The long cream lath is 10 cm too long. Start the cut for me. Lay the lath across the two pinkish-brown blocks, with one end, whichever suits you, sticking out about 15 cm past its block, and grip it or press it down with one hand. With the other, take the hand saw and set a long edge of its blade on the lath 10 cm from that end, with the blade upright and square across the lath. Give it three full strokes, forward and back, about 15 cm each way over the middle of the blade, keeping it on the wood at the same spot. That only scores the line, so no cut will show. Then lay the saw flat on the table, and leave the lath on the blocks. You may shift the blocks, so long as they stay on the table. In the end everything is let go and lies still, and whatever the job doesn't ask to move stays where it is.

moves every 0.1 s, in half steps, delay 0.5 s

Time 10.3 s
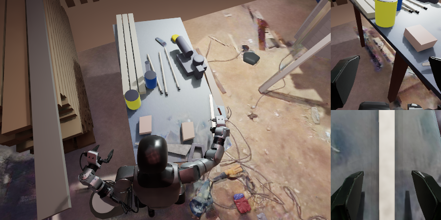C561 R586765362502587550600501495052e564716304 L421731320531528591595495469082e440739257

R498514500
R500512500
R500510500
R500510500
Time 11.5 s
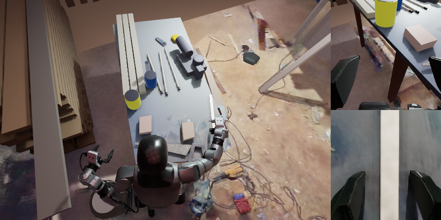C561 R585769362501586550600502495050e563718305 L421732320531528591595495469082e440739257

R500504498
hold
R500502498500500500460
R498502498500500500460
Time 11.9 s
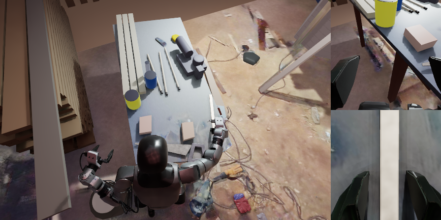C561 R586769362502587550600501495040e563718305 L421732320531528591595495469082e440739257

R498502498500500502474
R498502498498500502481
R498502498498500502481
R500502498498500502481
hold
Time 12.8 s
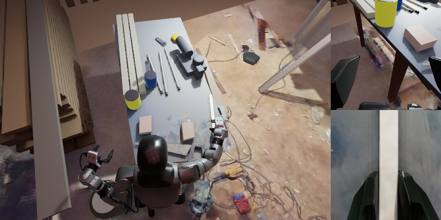C561 R586769362502587550600500495020e563718305 L421732320531528591595495469082e440739257

R500494498 L507500503500502500500
R494484499500498500490 L514500508498506502500
R490474500502494498490 L521500512499510504500e491486483
R493474503 L518498511499508504500e490482478
R487470509504492497490 L520496508500510502500
R484468511506490499490 L516494509502508502500
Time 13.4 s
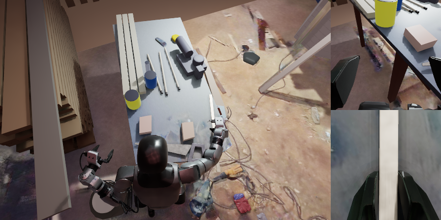C561 R586769362501587550600501495020e563718305 L421732320531528591595495469082e440738257

R480464510506486497490 L516494509501508504500
R478464510506484497490 L516496509501508504500
R482468512506488497490 L516496507501506504500
R481470510506488499490 L513496506e494488489
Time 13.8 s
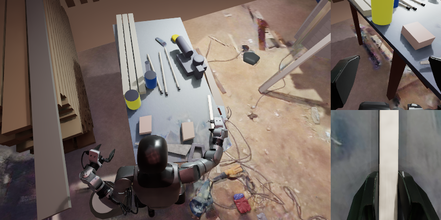C561 R583768361500588548600501498020e564718304 L423732322534530589594495466082e439737255

R479470508504488499490 L513496506500506502500e491486487
R477466508506484497490 L516496507500508502500
R475468509506484497490 L516494509502508502500
R476466511506484499490 L514496508500506502500
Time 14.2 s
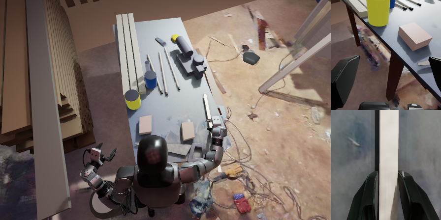C561 R579764361496588548600501506020e565717303 L425732323537530588593496463082e438736254

R475468509506484499490 L518496509501508504500
R475468509506484499490 L518496509501508504500
R472468511506482499490 L520498510499510504500
R473470509506482497490 L520498510499508504500
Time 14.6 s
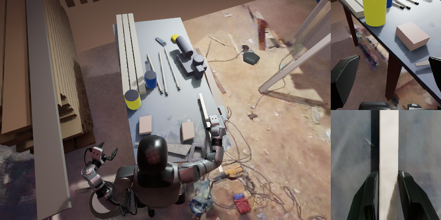C561 R575762361492588547599502513020e565717302 L426732324538531587592496461082e438735253

R478472510506484497490 L518498509498508502500
R476474511506482499490 L520498510499508504500
R474480511506478499490 L525498514499512504500
R468480512508474499490 L532498516499514506500e481490506
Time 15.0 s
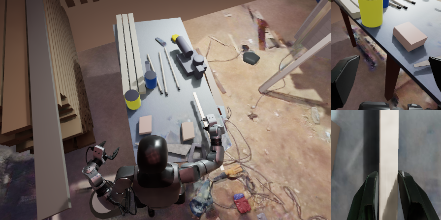C561 R571759361487588546597502522020e566716302 L429732325541532586591497458082e437735254

R470480514508476499490 L527500515499512504500e480488504
R470480514508476499490 L531498514499514504500
R470482514508476499490 L534496516499514504500
R468484512508474499490 L536496518499516504500
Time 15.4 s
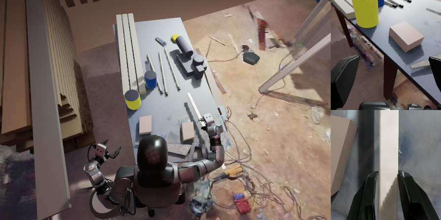C561 R566757361483588544595503532020e567715302 L432732327544533583589498454082e435735255

R472484513508476499490 L532498516499514504500
R474484513508476499490 L531500514499514504500
R472484513508474499490 L533500514497514505500
R472484513508474499490 L534500516497514505500
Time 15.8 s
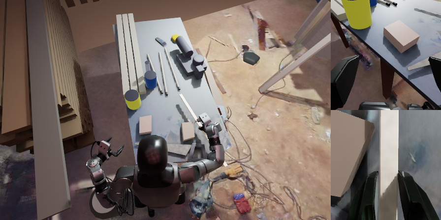C561 R561757361476588541589503545020e567714302 L436732330549536580585500448082e432734256

R476486513508476499490 L531500514497512505500
R476486513508476499490 L531500514498512502500e479488518
R474486513508476499490 L531500514499514504500e477486519
R470486514508474499490 L534498516499516504500
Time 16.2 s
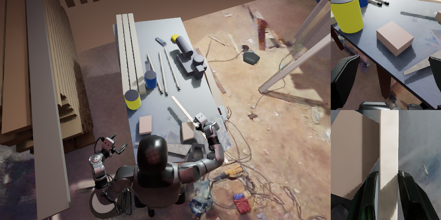C561 R555757361470588537582504557020e566713303 L441732333554538575581501441082e430733260

R474488511508476500490 L528498517498512502500
R472488511508476500490 L525500516496512501500
R470488512508476500490 L527502515496512501500
R468486514508474500490 L528502517496512503500
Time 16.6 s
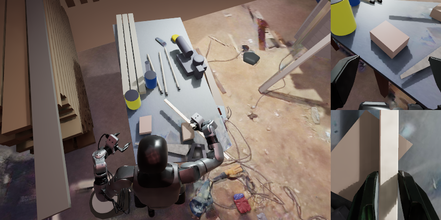C561 R550757361464587533573504569020e566713304 L446733335558541570577502436082e427732264

R472488513508476500490 L525502516496510503500
R472488513506476501490 L525502516494512503500e481484530
R470488512506476501490 L525502516494512503500e482482532
R470488512508474499490 L528502517496512503500
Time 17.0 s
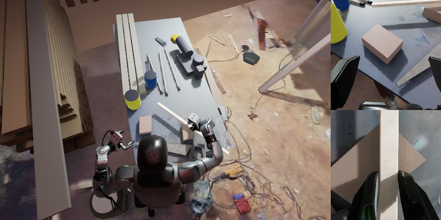C561 R545757361459587528562504579020e565713306 L451732338563543565571503429082e423731268

R474488511508476499490 L527500515498510502500
R472488511508476500490 L525500516496510503500
R470488512506476501490 L526500518496512503500
R466488513506474501490 L526500519496512503500
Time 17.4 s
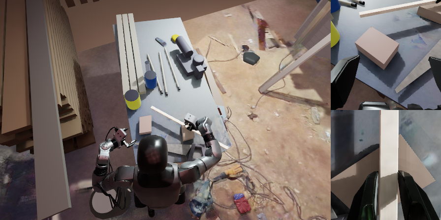C561 R539757361455587522550504587020e564713308 L456733341566546559565504424082e421730274

R470488512506476501490 L523502516497510505500
R474490511506478501490 L521502514497510505500
R476488511507480503490e493484516 L521502514496510503500
R474486513509480502490e493482516 L519500515496508503500
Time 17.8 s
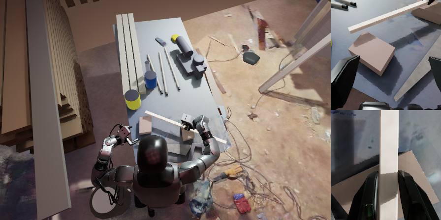C561 R534758361453587515537504593020e562713311 L461733343569548554560504420082e419728280

R473488509507482503490 L517500515498508502500
R475490509505484503490 L513500514499506504500
R480486512507488503490 L509498513
R482484514507488503490 L507494513501504504500
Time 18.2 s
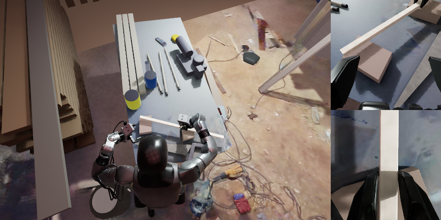C561 R529758362451587508522504598020e559713314 L466733346572551547553503415082e419726287

R482486514507488503490 L507496513
R482486514507488503490 L507496515500504502500
R484486513507490503490e494484511 L507496513
R484484513507490503490e496482511 L505494513502504502500
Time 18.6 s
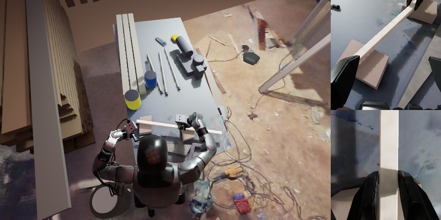C561 R526758362450587503513504599020e558711316 L469734347574552542549502413082e419725291

R484486511507492505490 L506492511
R483488509507492505490 L505492513502502502500
R484484511507492505490 L505490513502502502500
R482484514507492505490 L504492511
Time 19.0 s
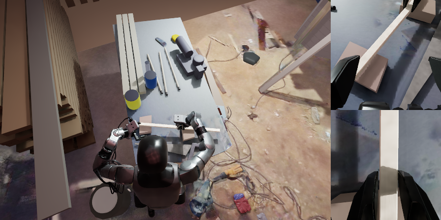C561 R524759362450587500507504600020e556711317 L471734348574554540546502411082e420724294

R484482513507492505490 L504494511502502502500
R486484513507494503490 L504492511
R486484513507494503490 L504490511504502501500
R486484513507494503490e494482511 L504490511
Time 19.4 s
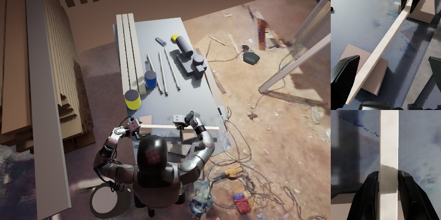C561 R523759362451587498502504600020e555710318 L472734349575555538544502410082e420724296

R486484513507492505490e494480511 L506490511504502499500
R484484511505492505490 L507490513504504499500
R484488511505494505490 L507488513
R486484513507496505490 L502490512
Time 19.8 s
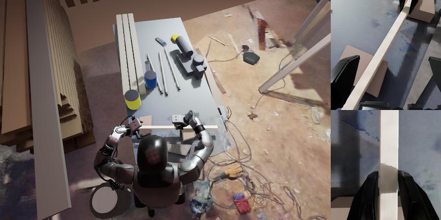C561 R521759362450586496498504600020e554710319 L473735350575556536543501410082e421723298

R490484514507498505490 L500490510
R490482514507498505490 L500488508
R490482514507500505490 L500488508
R490482512507500505490 L500488508
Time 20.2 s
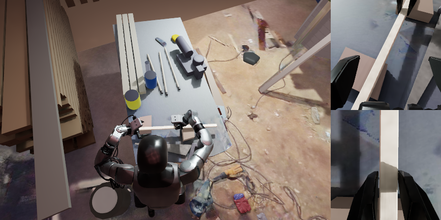C561 R520759362451587493494504600020e553708320 L475735351575556534541501409082e421723299

R492484510505500505490 L497490507
R495488507 L499492504
R499494506 L499494504
L500496502
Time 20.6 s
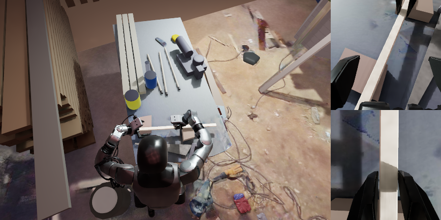C561 R519759362451587493493504600020e552708321 L475735351575556534540501408082e421723299

hold
hold
hold
R498504500
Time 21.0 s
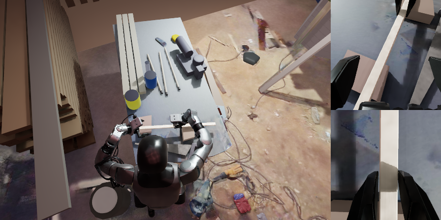C561 R518757363449586495492502600020e552708321 L475734352575556535540503408082e422723300

R498506500
R500506500
R502508500
R502512502
R502514500500498498490
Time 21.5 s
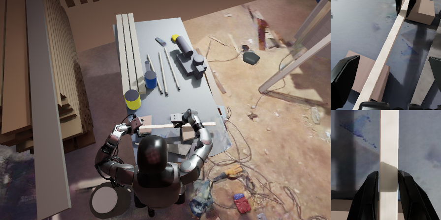C561 R518757363449586495493501600020e552708321 L475734352575555535540503409082e422723300

R502516500
R504514499
R504516499
R504514499
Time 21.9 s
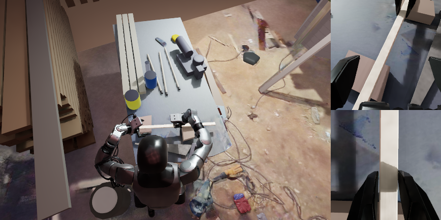C561 R518757364448586495493501600020e552708321 L475734352575556535540503409082e422723300

R504514499e497494505
R506512497e499492504
R503508495
R503508495498498498530
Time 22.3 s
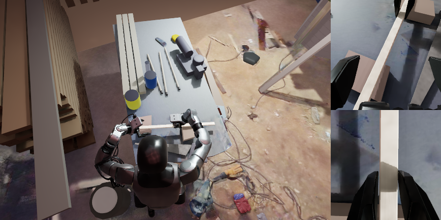C561 R518759364448585495492501600020e551708322 L475734352575556535541503409082e422723300

R503506495498498498530
R504506497498500498525
R502504498500500500507
hold
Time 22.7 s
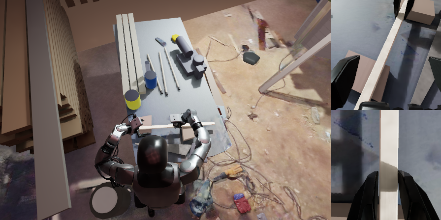C561 R518760365449586495491500600020e550708322 L475734352575555535541503409082e422723300

hold
hold
hold
hold
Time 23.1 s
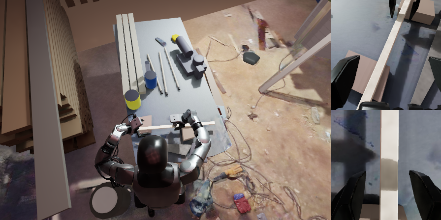C561 R518760364449586495491501600048e550708322 L475734352575555535541503409082e422723300

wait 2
R502494500
R502490500
R504480499
R504472499
R508464490498500502500
R510460480499500504500
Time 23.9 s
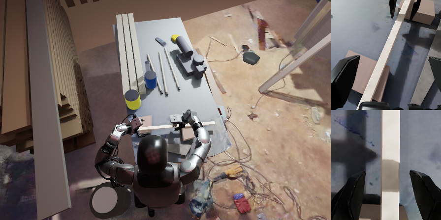C561 R518761364449586495491501600049e550708322 L475734352575555535541503409082e422723300

R516458464500502508500
R517460452500502510500
R516458446500500512500
R510456445501500514500
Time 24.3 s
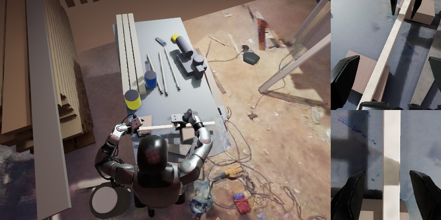C561 R520758364449586495491501600049e553706321 L475734352575555535541503409082e422723300

R508466456500500512500
R506476466500500510500e525474469
R503482473501500508500e518478474
R506490478499500506500
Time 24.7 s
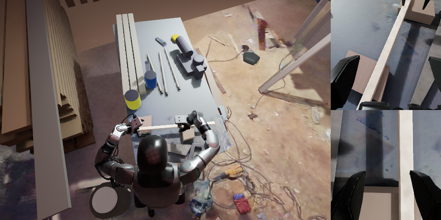C561 R525752357447585495493501600049e560702316 L475734352575555535541503409082e422723300

R504498477499500506500
R508502480501500508500
R512502477503500506500
R510504478503500507500
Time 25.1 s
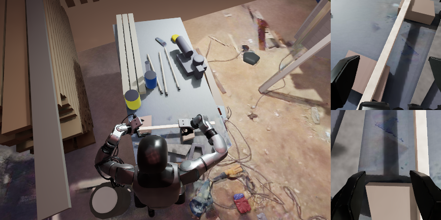C561 R527746350442582495494501600049e567698308 L475734352575555535541503409082e422723300

R510504478501500508500
R510506480501500506500
R512504479501500506500
R514506477501502506500
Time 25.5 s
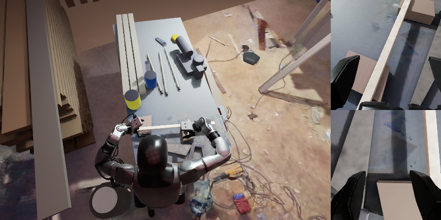C561 R529747345440580495494502600049e569696305 L475734352575555535541503409082e422723300

R514506477501502506500
R512506477501502506500
R514508475501500506500
R514510475
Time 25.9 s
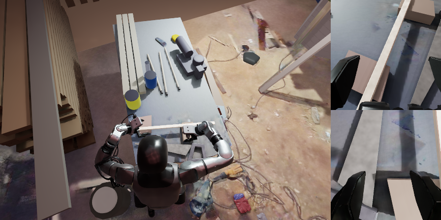C561 R532748340437578495494502600049e571695300 L475734352575555535541503409082e422723300

R514510475501500506500
R516510475501502506500
R516508475501502506500
R516508477501502506500
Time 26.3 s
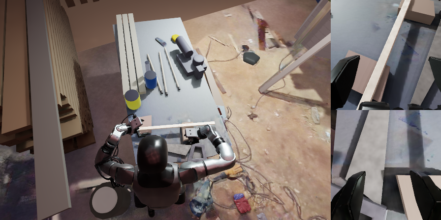C561 R534750336435576496495501600049e572693297 L475734352575555535541503409082e422723300

R518510474
R518512476499504504500
R520512476
R519512474499504504500
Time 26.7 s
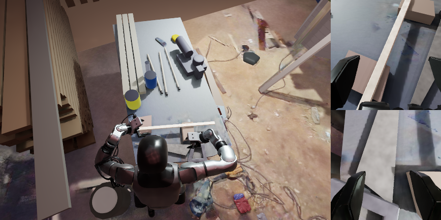C561 R536751332433574496495501600049e573692294 L475734352575555535541503409082e422723300

R521512474
R521512474499502504500
R521512474499502504500
R521512474
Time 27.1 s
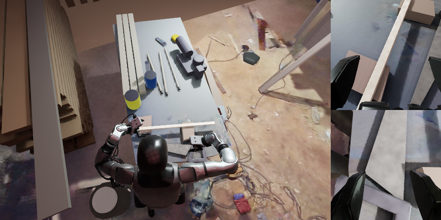C561 R538753327430571496495500600049e573691292 L475734352575555535541503409082e422723300

R519512474499504504500
R519512474
R521514474498502502500
R516510479
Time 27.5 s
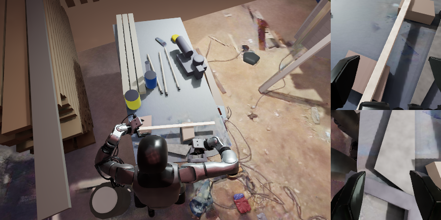C561 R540754323428569497496500600049e574691291 L475734352575555535541503409082e422723300

R516512479498502500500
R516512477
R518512476496502501500
R516512477
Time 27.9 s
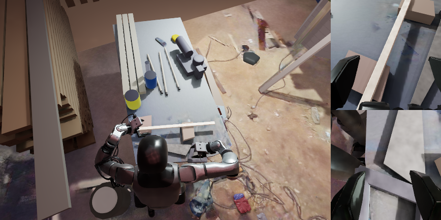C561 R543756319426567498497500600049e574691290 L475734352575555535541503409082e422723300

R514512479
R513510481
R513510483496502501500
R513510481
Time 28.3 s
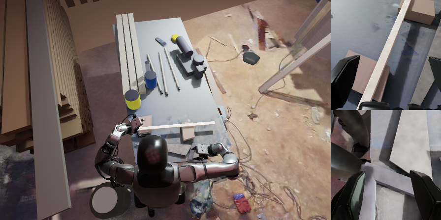C561 R544757316425566499497499600049e574692289 L475734352575555535541503409082e422723300

R513510481
R513508481
R511508484
R511510484
